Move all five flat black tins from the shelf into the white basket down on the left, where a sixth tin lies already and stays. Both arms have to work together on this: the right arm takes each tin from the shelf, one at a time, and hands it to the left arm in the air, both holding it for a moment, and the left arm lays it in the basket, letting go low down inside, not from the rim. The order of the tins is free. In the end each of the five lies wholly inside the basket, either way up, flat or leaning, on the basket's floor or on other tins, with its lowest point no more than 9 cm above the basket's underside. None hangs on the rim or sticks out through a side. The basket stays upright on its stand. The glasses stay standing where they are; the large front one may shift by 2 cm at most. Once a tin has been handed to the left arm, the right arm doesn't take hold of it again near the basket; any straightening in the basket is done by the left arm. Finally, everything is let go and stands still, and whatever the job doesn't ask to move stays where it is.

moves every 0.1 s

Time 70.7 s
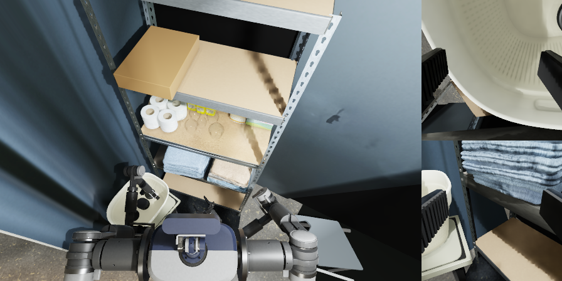C557 R491857367447518583584504554073e593797335 L424873379532594494434527570073e409814307

L529481511494499485500e486491525
L510492505497500494500
L501497503
hold
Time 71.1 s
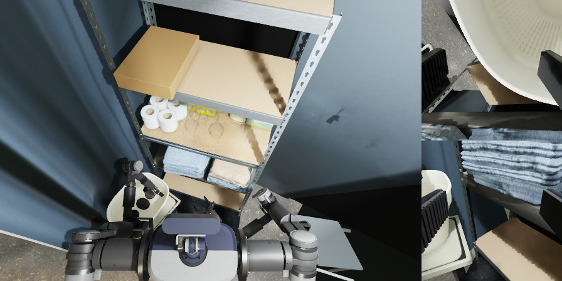C557 R491857367447518583584504554073e593797335 L429870381541591490437536569073e407812312

hold
hold
hold
hold
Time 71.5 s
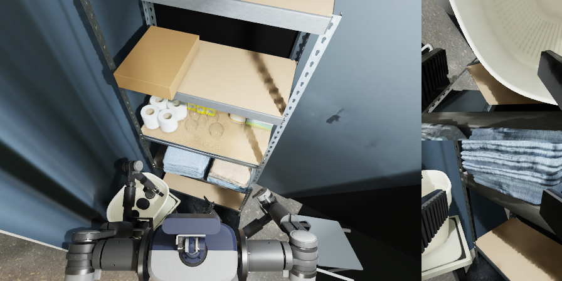C557 R491857367447518583584504554073e593797335 L429870381541591490437536569073e407812312

hold
hold
hold
hold
